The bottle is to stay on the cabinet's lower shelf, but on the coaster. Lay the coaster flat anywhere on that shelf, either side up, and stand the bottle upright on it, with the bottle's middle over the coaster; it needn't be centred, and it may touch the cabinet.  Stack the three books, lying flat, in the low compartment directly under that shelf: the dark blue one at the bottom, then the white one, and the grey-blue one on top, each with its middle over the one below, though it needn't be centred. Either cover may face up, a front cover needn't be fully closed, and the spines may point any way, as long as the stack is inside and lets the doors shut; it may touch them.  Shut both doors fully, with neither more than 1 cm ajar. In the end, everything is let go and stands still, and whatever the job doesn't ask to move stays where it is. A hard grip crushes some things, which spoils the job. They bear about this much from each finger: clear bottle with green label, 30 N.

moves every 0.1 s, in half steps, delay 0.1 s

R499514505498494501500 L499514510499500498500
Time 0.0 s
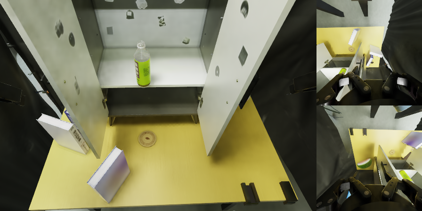C551 R588582325498587550400500496088 L411586320499589545400500500087

R496530509498488504500 L499530517498502497500
R493572520494472510500 L497570541498506489460
R491600528492462514500 L498598559500508484460
R487632538492450518500 L498626578507518480460
R487638540496446521500 L500632582511524479460
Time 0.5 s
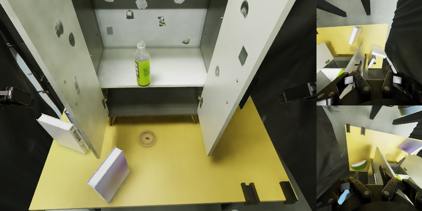C551 R586598330481588544404492474088 L411602330510588546401509505055

R485646541504442523500 L501636583522540482460
R488644542512442523500 L504636581528548484460
R489646541520444523500 L512626563536562490466
R491644540528446523500 L518618545536568495482
R495642538536450521500 L535596524537574499492
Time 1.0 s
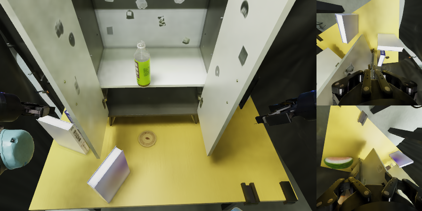C551 R583632340447577536428482433088 L413631346540574554413513547001

R497638539540454520500 L546582515536574497500
R502616534539464514500 L553552503531564493500
R503598528535472512500 L551536500526554489500
R503564517525484506500 L538516498517534490500
R504544511517490506500 L526510501511522491500
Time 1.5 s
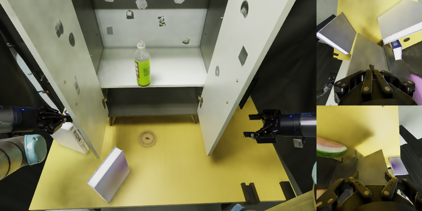C551 R583657347429559538451497413088 L424644348568560543445501584000

R502518503508496502500 L517504501504508495500
R501508502 L519502500
L523500500
L525500499
L525498499
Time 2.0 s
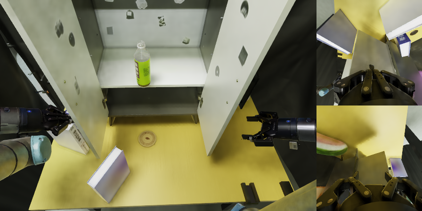C551 R583659347428557539453500412088 L428644348570557542448501586000

L523498500501498502500
L524500502501494502500
L524500505500492500500
L525500504500492500500
L525500504500492500500
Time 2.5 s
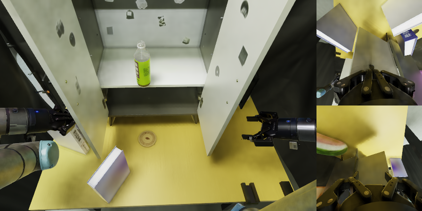C551 R583659347428557539453500412088 L433644348568557545445500583000

L527502503500492500500
L528498504500490500500
L529498506500490500500
L531498505500490500500
L530498508502490499500
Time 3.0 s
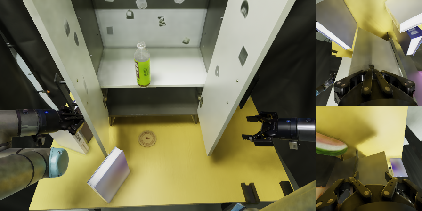C551 R583659347428557539453500412088 L440644350565558550439500579000

L530500508500490500500
L528500511500490500500
L525502511498492501500
L523500512500492500500
L522502510500492500500
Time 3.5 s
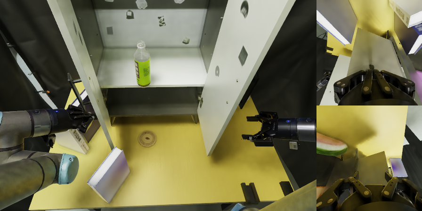C551 R583659347428557539453500412088 L446644352561558555433500574000

L521502511500492500500
L520502509500494500500
L517502509500494500500
L516502507
L513502506500494500500
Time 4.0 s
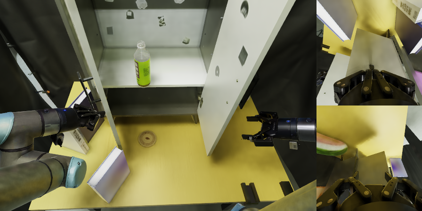C551 R583659347428557539453500412088 L450644354558557558429500571000

L513500506
L510500506
L508500505500498500500
L504500502
hold
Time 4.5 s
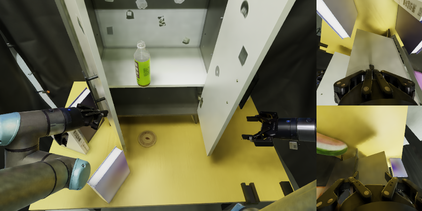C551 R583659347428557539453500412088 L452644355556557560427500569000

hold
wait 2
L488500491
L475498482
L456502484498498501500
L449504493495496503500
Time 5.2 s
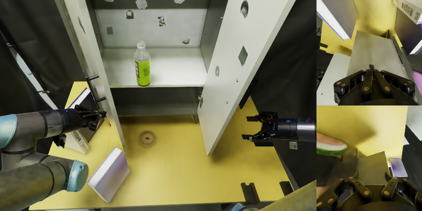C551 R583659347428557539453500412088 L448644353556558560427500569000

L431516529483488507540
L422522560477480512540
L404532594466472518540
L399538600462470522540
L392538604457470525540
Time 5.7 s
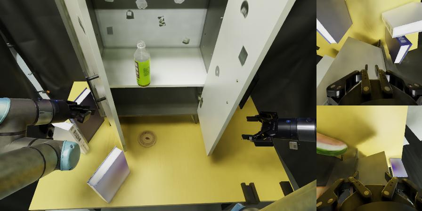C551 R583659347428557539453500412088 L430650367540574554417504556040

L392538597458472527535
L405530579465476523523
L418524562471480522510
L446518539480486514500
L462512527487490510500
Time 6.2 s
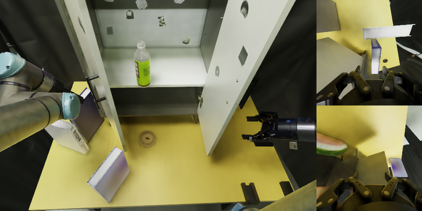C551 R583659347428557539453500412088 L410656384516592536408501539075

L483506510495496503500
L491502505
hold
hold
hold
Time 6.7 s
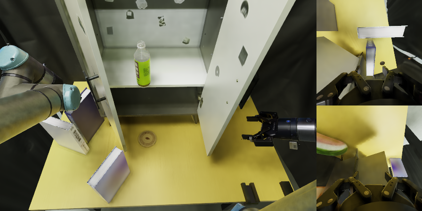C551 R583659347428557539453500412088 L408657385514593535407500537075

L499512503
L499522503
L502548503
L501564502
L503574501
L503568501
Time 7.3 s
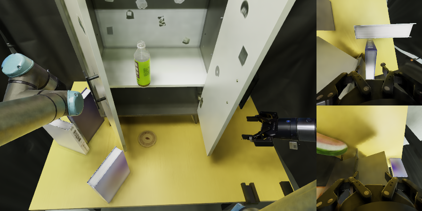C551 R583659347428557539453500412088 L408667386514593535407500537075

L502550499500500500460
L500534500500500500460
L499514498500500500460
L501506497500500500460
L501498497500500500460
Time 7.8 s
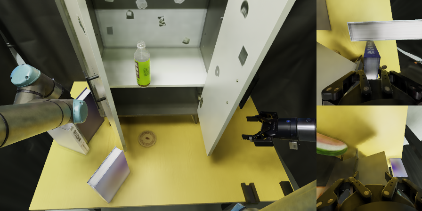C551 R583659347428557539453500412088 L408675386514593535407500537035

L500496500500500500465
L500488500498500501465
L500480500500500500465
L500468500
L502458503
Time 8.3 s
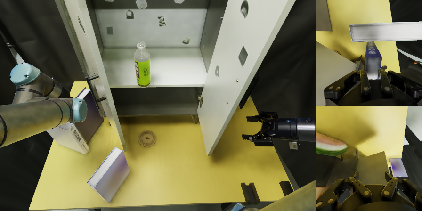C551 R583659347428557539453500412088 L408673385514593534407501537035

L501464502
L500470504
L501486502
L500488504
L501494502
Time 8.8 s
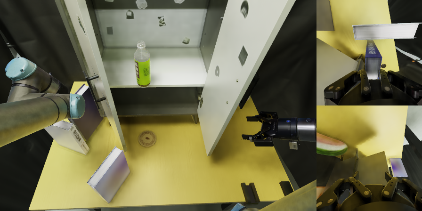C551 R583659347428557539453500412088 L408668385514593534407501537035

L501494502
L501494502
L499494503
L501494502
L501496502
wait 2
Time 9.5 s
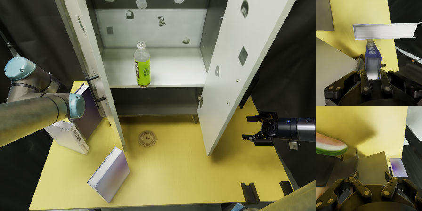C551 R583659347428557539453500412088 L408667386514593535407500537035

hold
L500486500
L500472500
L500434500
L500406500
L500366500
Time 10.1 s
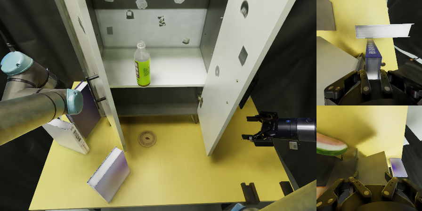C551 R583659347428557539453500412088 L408657386514593535407500537035

L499350498
L500336500
L500336500
L500350500
L500364500
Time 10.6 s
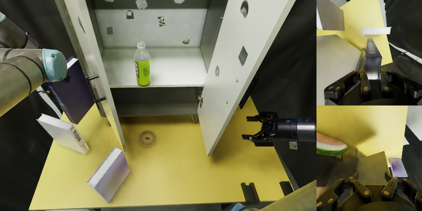C551 R583659347428557539453500412088 L408622386514593535407500537035

L498394497499500503490
L496412493
L485440467491506512490
L477450446487510517490
L476466424482522525490
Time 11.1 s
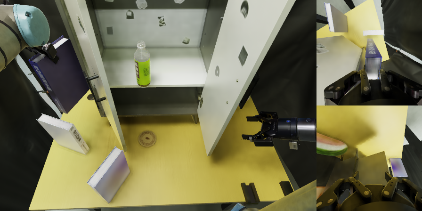C551 R583659347428557539453500412088 L406603381510595530408496540035

L484476419483530522490
L500486407481548518490
L510488399480558514490
L521490394482566508490
L527494393482568506490
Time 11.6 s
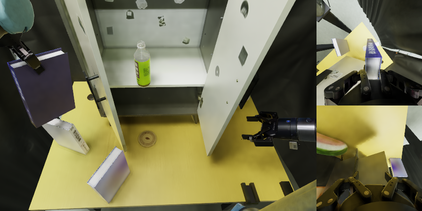C551 R583659347428557539453500412088 L406598360504599514430493571035

L534496396485570502490
L537498397487570501490
L543500400487568498490
L549502399487568498490
L562504408490564494490
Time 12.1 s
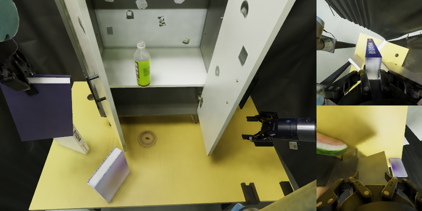C551 R583659347428557539453500412088 L415597337508600500478502598035

L572504413491560493490
L599504423495548487490
L618506425495542484490
L641508435499532479490
L651510445501526478490
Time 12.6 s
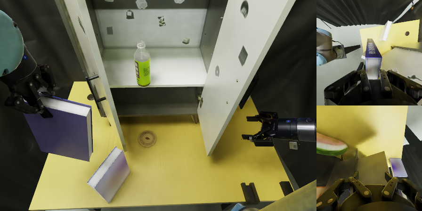C551 R583659347428557539453500412088 L438598319517598492517505598035

L660514463505514476490
L661520477506508475490
L655528499512502477490
L650534513516498479490
L630546535523496484490
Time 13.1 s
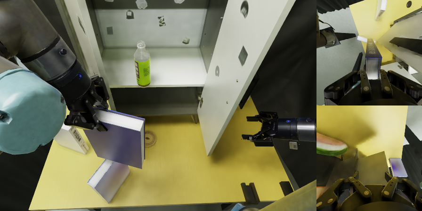C551 R583659347428557539453500412088 L474602316535594498524493597035

L612556548529496490490
L596576571539494495490
L593590587545488497490
L582602600548482495490
L576604604550478494490
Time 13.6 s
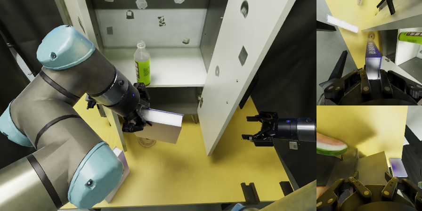C551 R583659347428557539453500412088 L498619332540587529515462591035

L562604605550478494490
L554602603550478494490
L538602599547482493490
L530604594545484494490
L515606589545488497490
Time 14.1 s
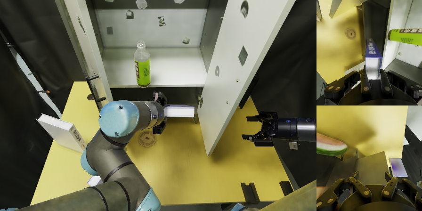C551 R583659347428557539453500412088 L510641356537565566499429571035

L510608587546490499490
L495616582546498503490
L490620581545502506490
L486614574544504507490
L492604570543502505490
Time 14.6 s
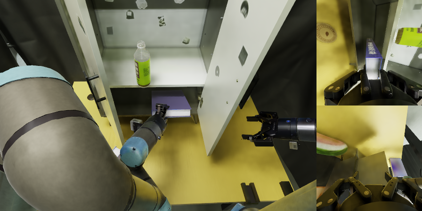C551 R583659347428557539453500412088 L510666374536537586498409541035

L492590558540500504490
L494582552536498502490
L493570544529498502490
L496562540524498502490
L495552531517500501490
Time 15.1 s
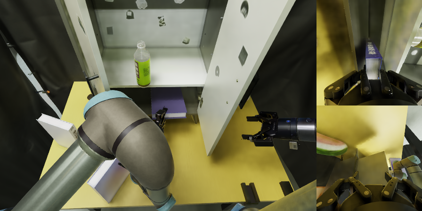C551 R583659347428557539453500412088 L510684386535513593499401515035

L496546528513500502490
L495534519508500502490
L496530514505498501490
L496520505
L497512502
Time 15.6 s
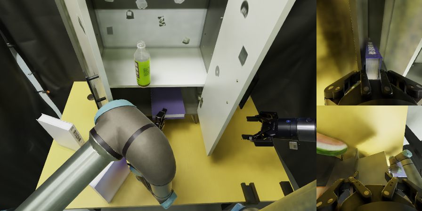C551 R583659347428557539453500412088 L510690390535506594499400507035

L496508500
L496508500
L496506500
L496506500
L496506500
L497504499
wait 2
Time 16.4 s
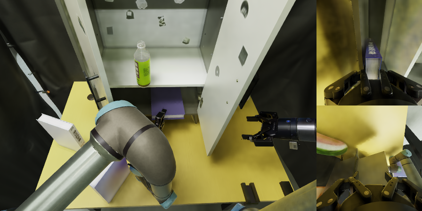C551 R583659347428557539453500412088 L509691390534507594500400507035

hold
hold
L500502500500502500540
L500504500500500500540
L500504500500500500540
L500502500500500500532
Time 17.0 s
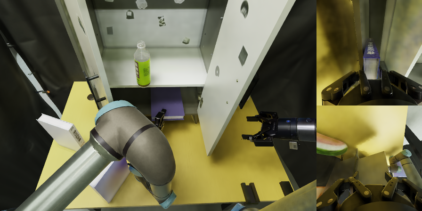C551 R583659347428557539453500412088 L509692390534507594500400507056

L509502488500502500519
L514500473500500500506
L522502454
L526502445498500501500
L521506453493502504500
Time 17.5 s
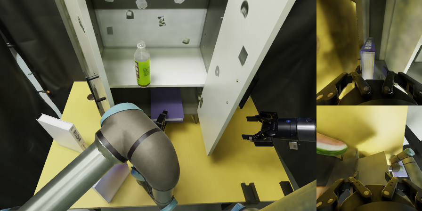C551 R583659347428557539453500412088 L512692384535507594500400508075

L513510462486500508500
L505508481485500509460
L505508488486500508460
L502504503493500504460
L500502512497500502460
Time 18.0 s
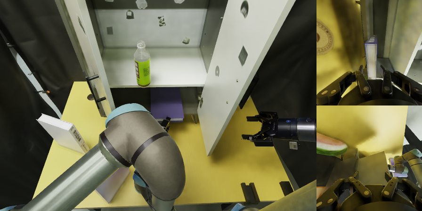C551 R583659347428557539453500412088 L514695379534519592507402518042

L502498522500500500460
L499500526500500500465
L500500500
L500500500500500500517
L498494478500500500524
